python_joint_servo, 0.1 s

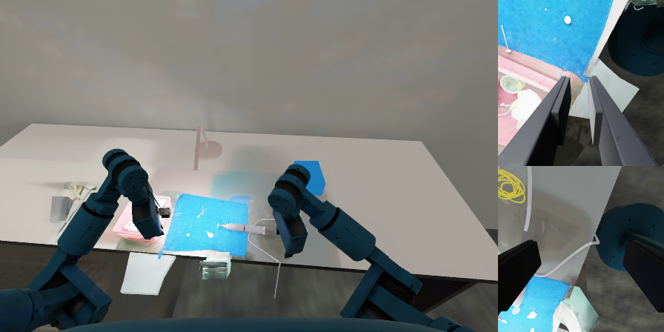R joints 138 -107 41 75 28 -116 -43, 432 -108 94, 1 0 -100, -97 -22 -1, 72. L joints -116 -91 125 -106 -20 124 25, 467 284 114, 2 -5 -100, -94 -35 0, 15. Torso joints 317. Base. Camera 61 -1 770, 73 0 -69, 0 -100 -1
right.servo_j([2.407, -1.872, 0.716, 1.301, 0.493, -2.029, -0.756])
right.gripper.move(0.072)
left.servo_j([-2.031, -1.587, 2.190, -1.847, -0.341, 2.166, 0.429])
left.gripper.move(0.015)
torso.move(0.317)
base.move(0.000, 0.000, 0.000)

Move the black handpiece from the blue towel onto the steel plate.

left.gripper.move(0.013)
base.move(0.010, -0.002, 0.000)
